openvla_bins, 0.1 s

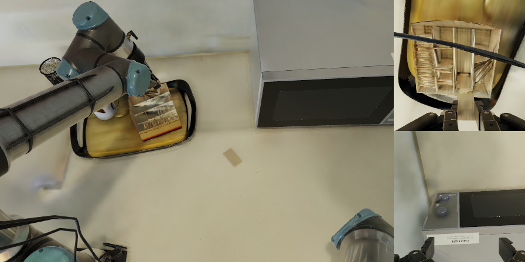R 527 -105 501, 13 0 99, -99 -3 13, 87. L -138 -160 922, 39 36 85, -38 -78 50, 26. Camera 876, -11 -48 -87

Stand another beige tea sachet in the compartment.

128 128 128 128 128 128 255 128 128 128 128 128 128 1
